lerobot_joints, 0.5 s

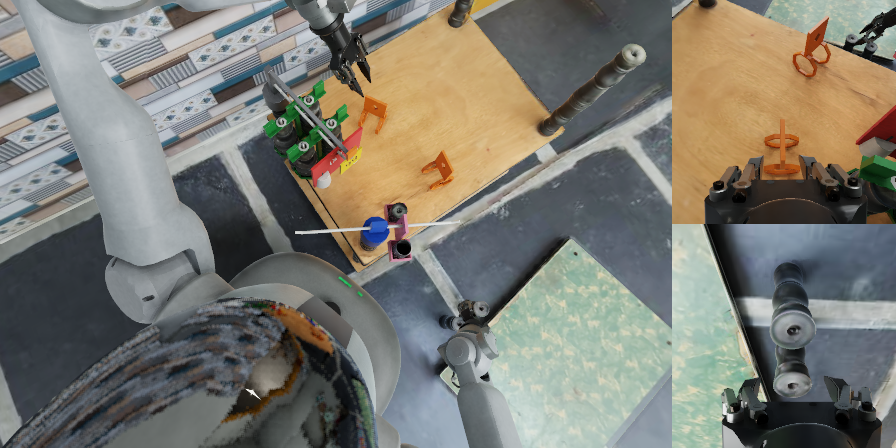R joints -52 30 -23 110 -89 8 -54, 383 -314 160, 49 -12 -87, 26 97 1, 71. L joints 100 53 -34 -82 -86 -3 55, 533 282 508, 14 -48 -87, -96 -28 -1, 39. Camera 128 8 1257, 16 14 -98, 67 -75 0
{"right_j1.pos": -52.3, "right_j2.pos": 29.7, "right_j3.pos": -22.8, "right_j4.pos": 109.7, "right_j5.pos": -88.9, "right_j6.pos": 7.6, "right_j7.pos": -54.2, "right_grip.pos": 74, "left_j1.pos": 99.7, "left_j2.pos": 52.6, "left_j3.pos": -34.3, "left_j4.pos": -82.4, "left_j5.pos": -85.7, "left_j6.pos": -3.2, "left_j7.pos": 55.0, "left_grip.pos": 40}

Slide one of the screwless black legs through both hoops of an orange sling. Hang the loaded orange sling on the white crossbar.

{"right_j1.pos": -51.2, "right_j2.pos": 32.8, "right_j3.pos": -23.6, "right_j4.pos": 104.3, "right_j5.pos": -90.3, "right_j6.pos": 8.2, "right_j7.pos": -51.6, "right_grip.pos": 75, "left_j1.pos": 103.2, "left_j2.pos": 53.4, "left_j3.pos": -35.8, "left_j4.pos": -82.8, "left_j5.pos": -86.2, "left_j6.pos": -3.6, "left_j7.pos": 52.1, "left_grip.pos": 42}
